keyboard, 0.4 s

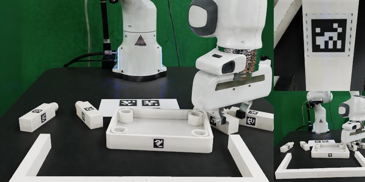R 205 278 668, -1 100 1, 86 0 51, 49. Camera 315, 0 31 95, 100 0 0

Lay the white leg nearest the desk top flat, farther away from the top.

> f15 x1
